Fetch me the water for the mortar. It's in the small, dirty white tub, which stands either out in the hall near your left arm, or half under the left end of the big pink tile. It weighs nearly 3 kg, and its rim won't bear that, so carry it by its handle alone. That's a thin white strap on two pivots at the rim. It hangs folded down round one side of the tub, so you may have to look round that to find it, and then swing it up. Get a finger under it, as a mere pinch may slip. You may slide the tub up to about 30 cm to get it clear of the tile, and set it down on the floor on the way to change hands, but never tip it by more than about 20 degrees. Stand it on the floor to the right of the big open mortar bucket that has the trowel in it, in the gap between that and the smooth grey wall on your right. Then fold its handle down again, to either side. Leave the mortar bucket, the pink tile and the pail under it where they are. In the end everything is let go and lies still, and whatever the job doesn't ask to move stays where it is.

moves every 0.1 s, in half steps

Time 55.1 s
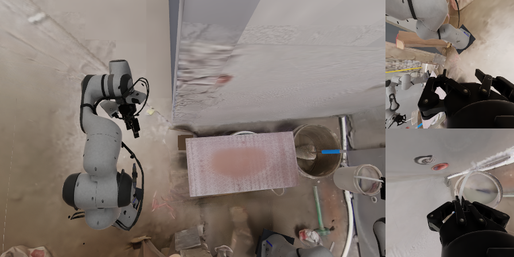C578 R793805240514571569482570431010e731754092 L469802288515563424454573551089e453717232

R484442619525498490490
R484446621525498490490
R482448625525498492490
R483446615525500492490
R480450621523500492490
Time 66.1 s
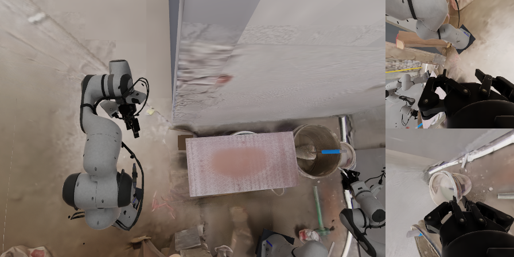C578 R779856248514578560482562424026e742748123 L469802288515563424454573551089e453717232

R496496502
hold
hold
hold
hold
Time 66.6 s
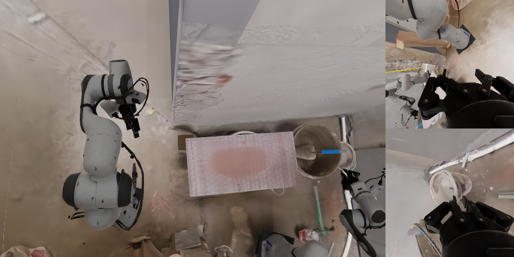C578 R778855248514578561482563424026e742748123 L469802288515563424454573551089e453717232

hold
R500510498
R499518494500498500500
R501526492
R503530492
R504532498
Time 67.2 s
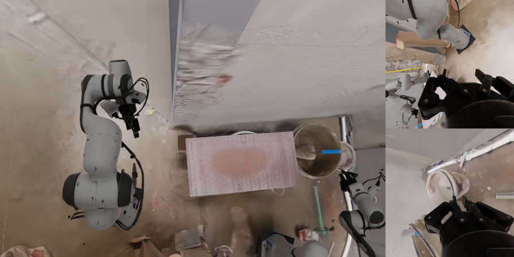C578 R777859245514578560483562423026e742748123 L469802288515563424454573551089e453717232

R508534505
R509540511
R508544517
R508550519
R510554519
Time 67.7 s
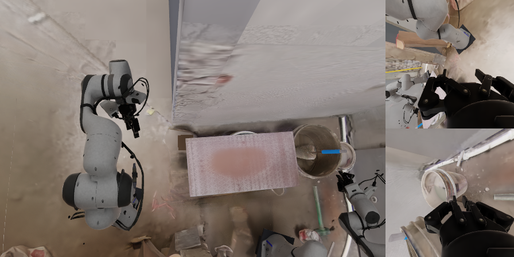C578 R777865244514579560484562423026e745752124 L469802288515563424454573551089e453717232

R512544517
R514544518
R514540518
R515538516
R515532516
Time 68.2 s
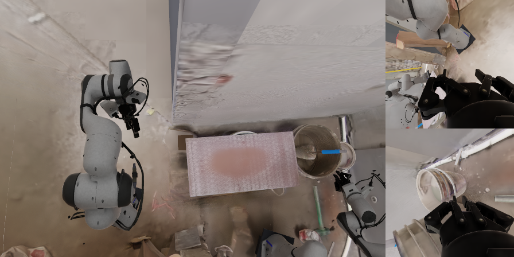C578 R777870245513578561484563424026e748758122 L469802288515563424454573551089e453717232

R513532515
R513530513
R513532513
R513530511
R513526511
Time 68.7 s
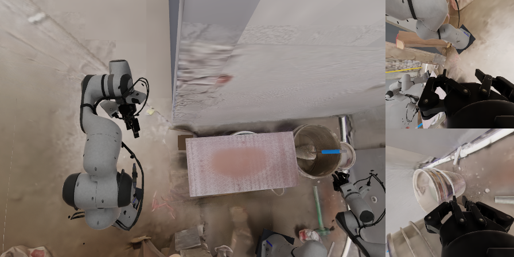C578 R777874245513578561484563424026e750762122 L469802288515563424454573551089e453717232

R513520511
R515516512
R515512512
R515512512
R511510511
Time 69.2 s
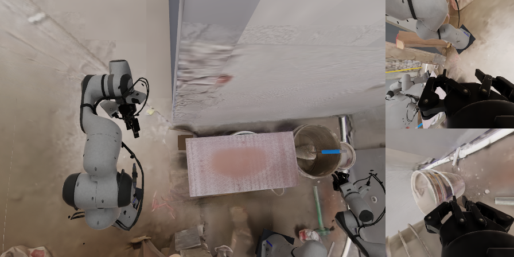C578 R778875245513578561483562424026e750764121 L469802288515563424454573551089e453717232

R505506511
R501500510
R501496506
R500494502
R500496498
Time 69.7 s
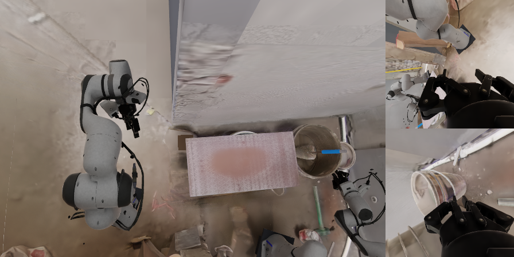C578 R778876247513578562482563424026e751767121 L469802288515563424454573551089e453717232

R500496496
R500498496
R501498494
R501498494
R501498494
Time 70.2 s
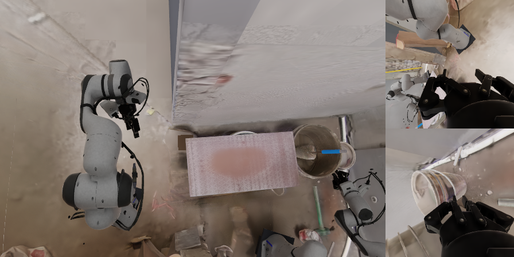C578 R778876247513578562483563424026e751766121 L469802288515563424454573551089e453717232

R498498496
R498498496
R498498498
R496498498
R496498498
R496486500
R498474502
R497452494
R495432485
R492408475498498500510
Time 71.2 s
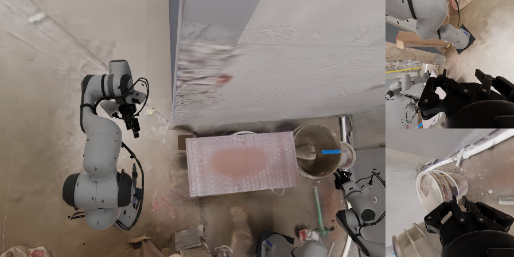C578 R779870247513577562483563425027e749761121 L469802288515563424454573551089e453717232

R489394465498498500510
R489380453496500498522e412372475
R485372444496500498515e406394434
R480370436496500498528
R477380429494500499519
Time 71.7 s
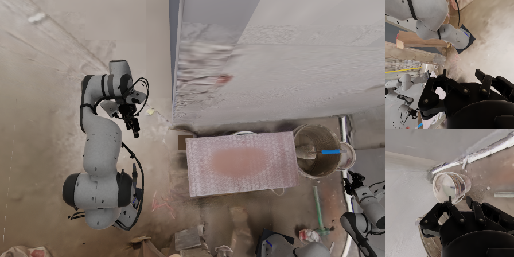C578 R778847242514577562484564425054e736745113 L469802288515563424454573551089e453717232

R476390433496500502529
R477394443498500502523
R482406458502500502523
R485414472504498504514
R489442487506498505506
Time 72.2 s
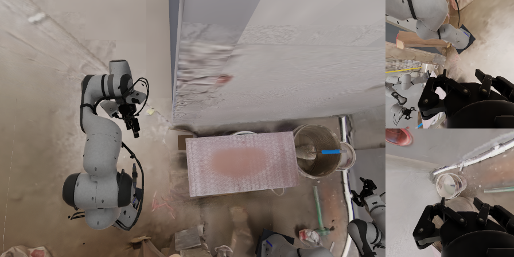C578 R776829231516579559485561422089e722740097 L469802288515563424454573551089e453717232

R492464497507498507500
R494482503507498507500
R495490506505498507500
R499490508505500507500
R501488506506500505500
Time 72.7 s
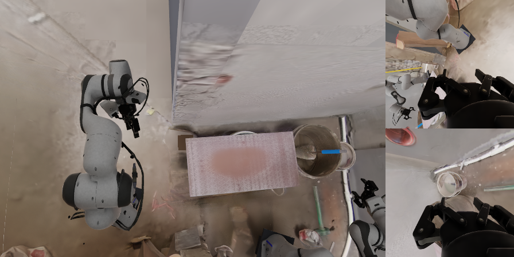C578 R775827231514579560485561423088e721742093 L469802288515563424454573551089e453717232

R501488506506500505500
R504492504
R506494503
R506496501
R506498501
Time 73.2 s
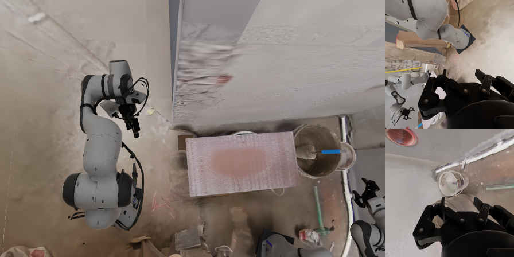C578 R774826232512578562483563424088e722744092 L469802288515563424454573551089e453717232

R504500500
hold
hold
hold
hold
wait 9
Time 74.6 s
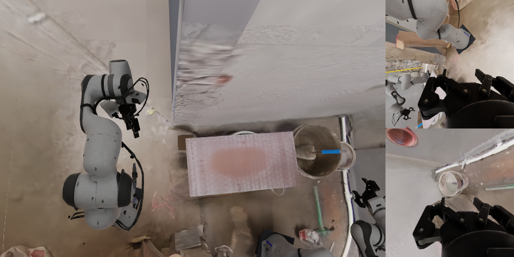C578 R775826231513578561484563424088e722744092 L469802288515563424454573551089e453717232

done
